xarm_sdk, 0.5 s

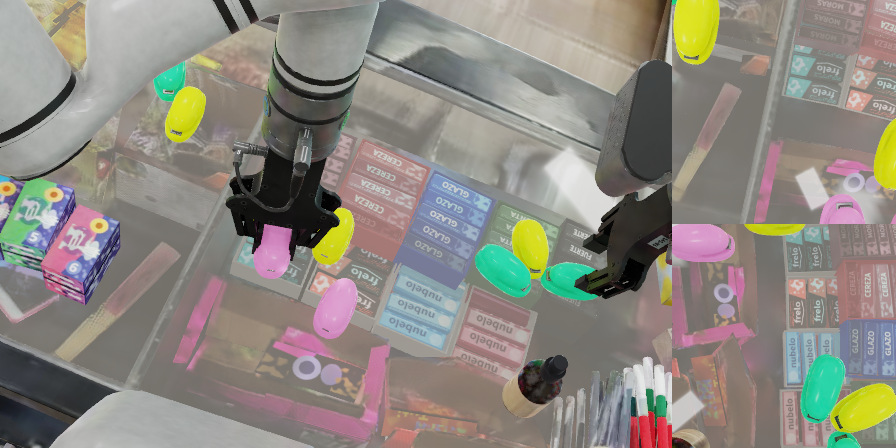R 469 -218 75, 7 14 -99, 100 4 8, 37. L 369 49 64, -7 -3 -100, 24 -97 1, 23. Camera 0 -3 709, 53 1 -85, 33 -92 19
right.set_servo_cartesian([469.0, -217.6, 75.0, 175.6, -7.9, 92.9])
right.set_gripper_position(512)
left.set_servo_cartesian([369.1, 49.5, 64.0, 179.3, 4.4, 13.9])
left.set_gripper_position(321)

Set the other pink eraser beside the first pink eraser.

right.set_servo_cartesian([479.0, -235.6, 73.9, 173.4, -8.0, 99.5])
right.set_gripper_position(524)
left.set_servo_cartesian([359.5, 31.9, 60.4, 178.8, 4.7, 5.5])
left.set_gripper_position(0)
